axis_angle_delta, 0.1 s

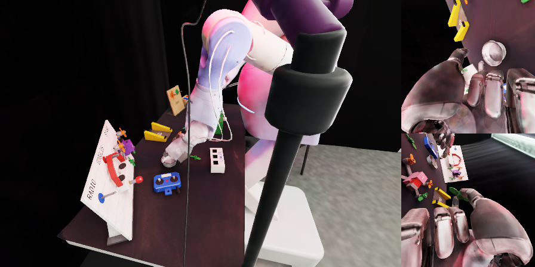R 412 -164 181, 15 99 -5, -54 12 83, 13, tips -47 -78 196, -45 -99 196, -28 -75 101, -8 -76 93, 11 -84 84. L 460 207 93, 39 -69 -61, 29 72 -63, 40, tips -50 71 196, -49 121 196, -28 79 96, -7 80 91, 13 87 82. Camera 236 816 597, 12 -82 -55, -99 -15 0

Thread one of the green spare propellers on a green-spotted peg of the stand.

right position: 0.8 -1.2 0.3; rotation: 0.33 0.72 -0.60 9.1; gripper: 0.6; thumb: 0.0 0.1 0.0; index: 0.0 0.0 0.0
left position: -0.5 -1.0 -0.2; rotation: 0.46 -0.15 -0.87 4.6; gripper: 3.9
